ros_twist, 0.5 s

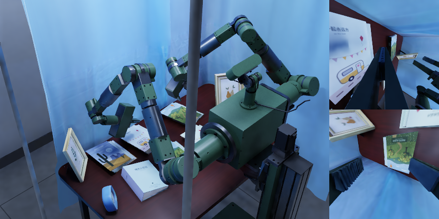R 449 -111 201, 17 -46 -87, -14 86 -48, 86. L 515 136 118, 12 -82 -56, 9 -55 83, 0. Camera -753 1144 1496, 57 -53 -63, -68 -73 0

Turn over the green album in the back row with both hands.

right_twist: {linear: {x: 0.023, y: 0.092, z: -0.169}, angular: {x: -0.21, y: 0.06, z: 0.05}}
right_gripper: {position: 0.086}
left_twist: {linear: {x: 0.001, y: 0.001, z: 0.001}, angular: {x: 0.00, y: -0.01, z: 0.00}}
left_gripper: {position: 0.000}
